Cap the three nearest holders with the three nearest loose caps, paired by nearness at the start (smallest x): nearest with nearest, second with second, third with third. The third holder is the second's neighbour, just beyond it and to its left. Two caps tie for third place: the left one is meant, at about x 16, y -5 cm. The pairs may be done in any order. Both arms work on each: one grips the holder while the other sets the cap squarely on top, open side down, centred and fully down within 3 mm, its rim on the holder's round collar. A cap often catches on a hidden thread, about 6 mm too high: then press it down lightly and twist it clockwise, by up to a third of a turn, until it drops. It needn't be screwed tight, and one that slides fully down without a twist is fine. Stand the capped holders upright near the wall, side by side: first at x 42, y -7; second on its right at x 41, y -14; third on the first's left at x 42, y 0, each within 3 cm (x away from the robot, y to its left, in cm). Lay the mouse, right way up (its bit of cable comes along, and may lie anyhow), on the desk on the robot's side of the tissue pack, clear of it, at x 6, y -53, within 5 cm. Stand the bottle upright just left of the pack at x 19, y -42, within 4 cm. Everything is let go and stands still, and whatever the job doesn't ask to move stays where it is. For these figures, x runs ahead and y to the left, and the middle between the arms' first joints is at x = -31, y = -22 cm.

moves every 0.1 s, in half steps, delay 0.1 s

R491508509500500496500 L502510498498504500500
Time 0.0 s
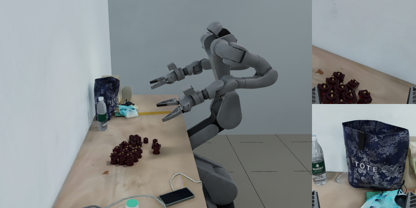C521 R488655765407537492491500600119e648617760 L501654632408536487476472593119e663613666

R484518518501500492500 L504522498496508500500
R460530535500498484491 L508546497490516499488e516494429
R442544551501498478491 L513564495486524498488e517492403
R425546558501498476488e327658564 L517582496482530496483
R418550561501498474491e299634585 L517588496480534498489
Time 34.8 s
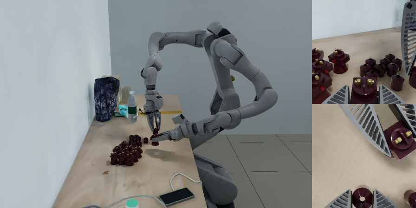C521 R498691664511599487421501439028e500582751 L494695642415541533537502593039e647629626

R469448543500454504490e491458543 L482504586
R473452543500454502490e495468542 L481502590
R476454546498454500490 L479500590
R473456545498454500490 L477498590
R473456545500454502490 L477498590
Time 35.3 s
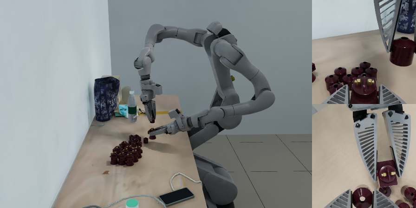C521 R492677676515599493457500410028e498572760 L489696668415541534537501593039e645634632

R478476534500464502490 L481498576
R481494524500474500490 L483498562
R489518511500486500490e501488492 L487500543
R496534502e502490484 L491498529
R497516492 L496500514
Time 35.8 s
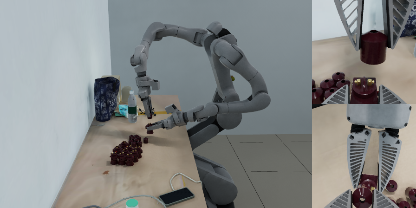C521 R489678679516599496472500404028e498570762 L486696680415541534537501593039e642637636

R498504496 L497500506
hold
hold
hold
hold
hold
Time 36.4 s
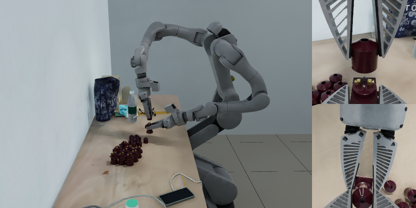C521 R489679679516599495472500404028e499569761 L485696681415541533537501593039e641638636

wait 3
R502506500
R502510500
R504512500
R504510500e501488492
R502512500e501486490
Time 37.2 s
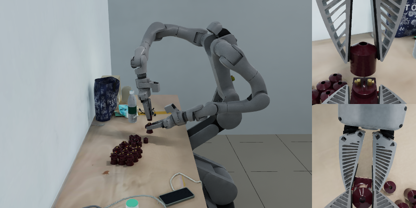C521 R490681679517599495472500404028e499569760 L485696681415541533537501593039e641638636

R498506496
R500508498
R500508500
R502512500
R502514502
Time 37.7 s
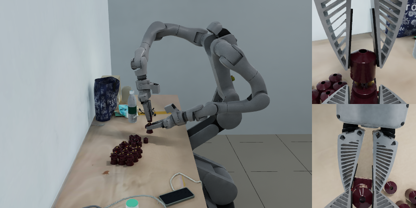C521 R489682679516599495472500404028e499568759 L485696681415541533537501593039e641638636

R502512502e501492492
R502510500e501490492
R502504496
R502506498
R502508498
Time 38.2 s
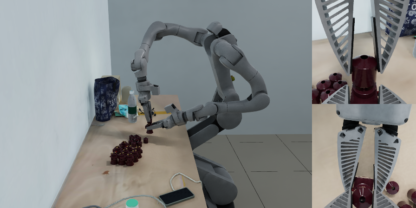C521 R489684679516599496472500404028e499568758 L485696681415541533537501593039e641638636

R504508498
R504510498
R504510498
R500500500
R500500500
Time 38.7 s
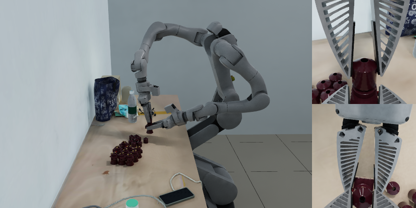C521 R489685679516599495472500404028e499568758 L486696681415541533537501593039e641638636

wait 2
R500500500500516500490
R500504500500534500490
R500504500500540500490
R500504500500540500490
R500502500500540500490 L500496500
R500502502500540502490 L500496502
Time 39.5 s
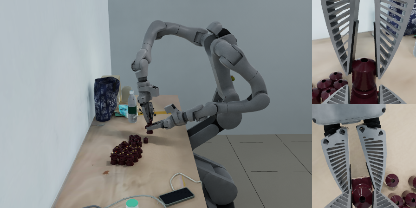C521 R489686679514599490439500421028e499567762 L486697680415542533537501593039e641638636

R500502502502540502490 L500496502
R500502502502540500490e498516514 L500496502
R500502502500540500490e498522516 L500496502
R502508504500540500490
R502508504500538500490
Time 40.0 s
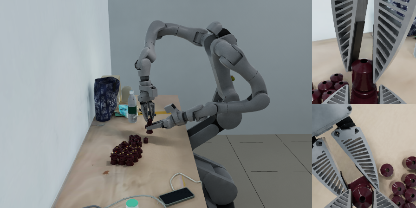C521 R489685678509599486414500449028e498569764 L485696680415541533537502593039e641638636

R502508502500538500490
R502508502500540500490
R502508502500540500490
R502510502500538500490e500550504
R502510502500538500490e502552500
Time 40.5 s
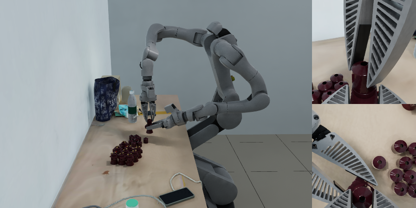C521 R489686678503599484402500479028e498575765 L485696680415541533537502593039e641638636

R502512502500540500490 L502502502
R502512502500540498490 L502502502
R502512502500540498490 L502502502
R500510502500540500490e500498500
R500508504500538500490e498480504 L502498504
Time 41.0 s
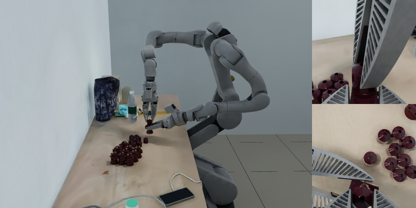C521 R490688678498599483401501516028e499584765 L486697680416542533537501593039e641638636

R494498501500538502490 L496492502
R494498499502538502490 L496492502
R494500499500540500490 L496494502
R496502500500538500490 L498494502
R496504502500538502490 L498496502
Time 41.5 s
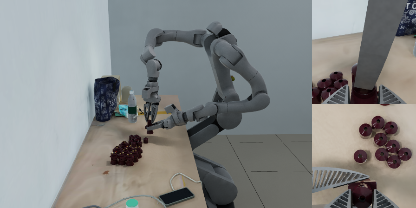C521 R490687678493599486413501550028e499580766 L486697680415542533537501593039e641638636

R496502502500540502490 L498496502
R496500502500540502490e498470500 L500496504
R496500502500522500490e498470496
R494494501 L498496502
R496496500
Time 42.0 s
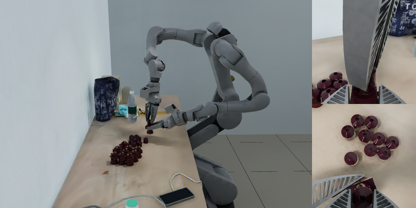C521 R490687678489599488428501570028e498577767 L486696681415541533537501593039e641638636

R498500500
R500500500
hold
R500498500
R502498502
R502496502
L502504500
L502504498
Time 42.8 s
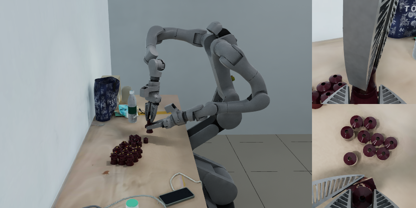C521 R489686679489599488428500570028e498577767 L485695681415541534537501593039e641638636

L502506498
L502506498
L502506498
L502506498
L502504498
L502504498
L502504498
L500504498
R500500498500500500516 L500504498
R500500498500500500516 L502504498
R500500498500500500512 L500504498
hold
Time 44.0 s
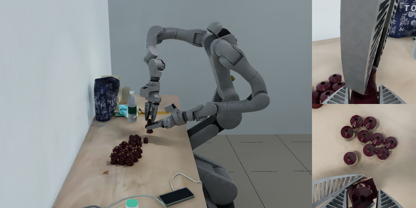C521 R490686679489599488428500570041e498576767 L485696681415541534537501593039e641638636

hold
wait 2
R500486500500496500500
R500470500500490500500
R499448506500480500500e502436502
R497434512500474500500e504424504
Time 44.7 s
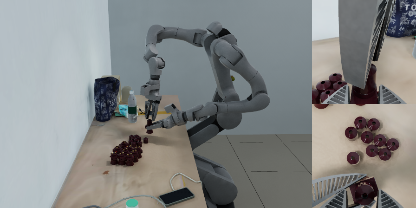C521 R491681678491599487423502564041e499573768 L485696681415541533537501593039e640639636

R490448535502466502500 L485494494
R489474555504460502500 L469490488500496500490
R498488570504456500500 L433480474500490500490
R499490572504456498500 L402470462500484500490
R504498565504458496500 L380470458500480502490
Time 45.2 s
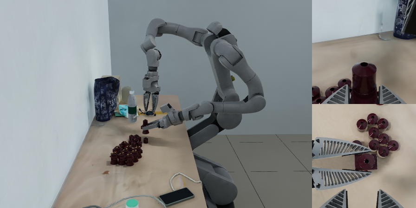C521 R490673690495599486405500532041e499567774 L474694675414542528531502595039e632644638

R506500553504460498500 L372474455502480502490
R508504535502458498500 L372486455502480500490
R506506519502456498500e503492512 L371488452500478502490
R511508513502456496500e505466509 L370490456502478502490
R500494502500454500500 L372492457502478502490
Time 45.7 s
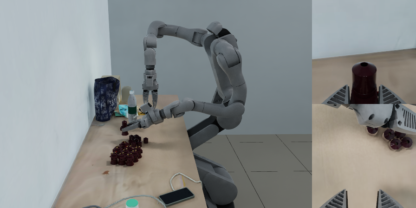C521 R490674698502599487400501493041e500568781 L442692662410542510512502599039e605654644

R498494502500454502500 L370492454502478500490
R500496502500454502500 L371490452502480500490
R500494502500454502500 L378508457500482502490
R500494502500452500500 L385526466500484502490
R498494502500452500500 L418546482502492502490
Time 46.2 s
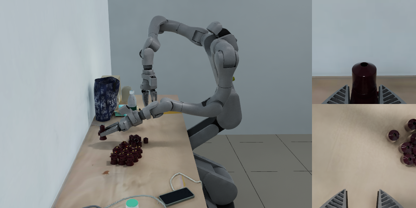C521 R491673699508599490414501448041e502561782 L410698650410542494494502600039e577654647

R496496502498454502500 L442554495e442484479
R496496502498458502500 L472546499e468490478
R498496504500460500500 L488528497
R495498505500470500500e500508502 L496512502500500500519
R496500504500480502500e500510504 L500502504500500500519
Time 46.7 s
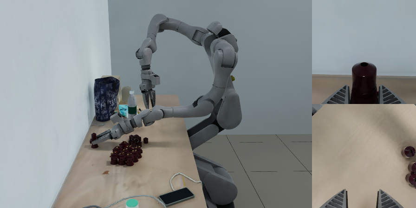C521 R490672700510599492435501424041e502559783 L404706649409541493493502600042e568652645

R500502502500490500500 L502502504500500500515
L502502504
L502502504
L502502504
L502502504
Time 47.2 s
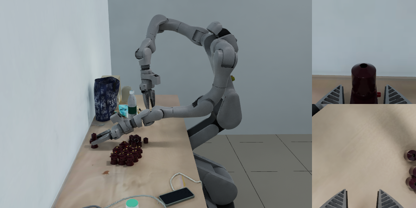C521 R490673700511599492438500421041e502560783 L404706649409541493493502600055e569652645

hold
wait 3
L516494502
L532486502
L558472503
L578462505
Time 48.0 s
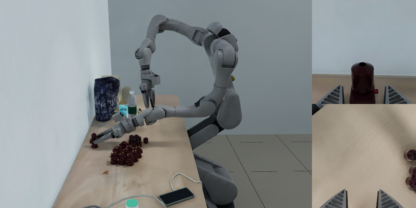C521 R490673700511599492438501421041e502560783 L410702650409541493493501600055e576653646

L592446503
L598432502
L612440491500496498500e601504500
L623454482500492498500e611498501
R495508487 L631480469498488498500
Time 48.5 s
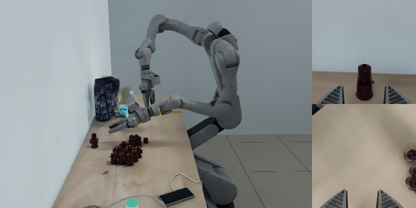C521 R490673700511599492438501421041e502561781 L435686649409540491490501600055e600655649

R493516475 L633498463500486498500
R488534444 L634506459500486498500
R481550419 L634504455500484498500
R481562403 L633510451500482498500
R482568395 L631514449500480498500
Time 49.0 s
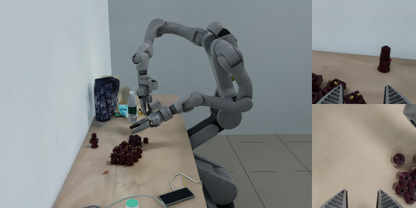C521 R484681684510599492438500422041e500569768 L467685640411541479477500597055e628648653

R489568402 L602538440500476498513
R495568409 L574562432500472498513e541472509
R500552434 L542558451500478498513e511492493
R507536457 L518542466498486498508
R506518481 L504518482498494500500
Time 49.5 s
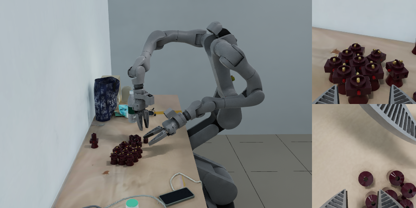C521 R481694666510599492438500421041e500582749 L484696627417542463459501591072e641640656

R505506493 L497502490
L497496492
L499496494
L499498494
L499498494
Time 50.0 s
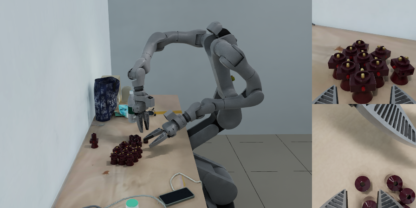C521 R482695665511599492438501421041e501584747 L484697626417542462459501591072e641640656

L498498498
hold
hold
R502510498 L492506497500498500500
R504520496 L487512494500496500500
R509540493 L473522489500492500500
